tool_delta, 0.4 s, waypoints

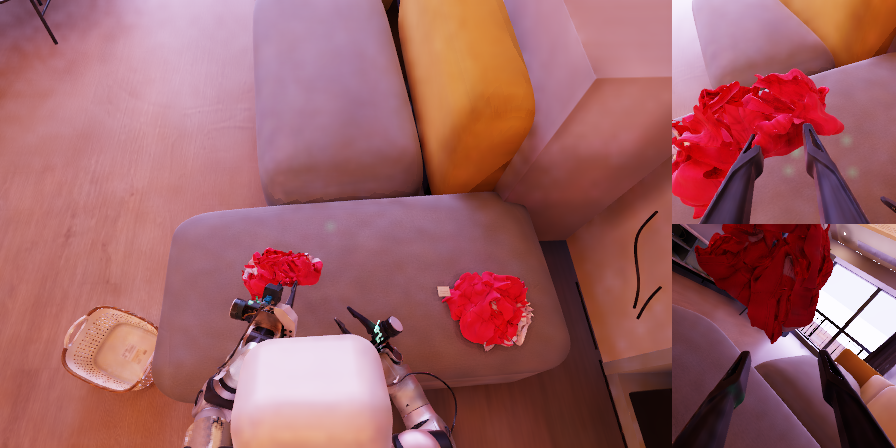R 15 930 219, -71 -28 65, 64 -64 42, 42. L -103 817 261, 28 35 90, 96 0 -29, 25. Camera 1120, 0 90 44, 100 0 0

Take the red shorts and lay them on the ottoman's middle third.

R532561545543476522501 L501499500500500500475
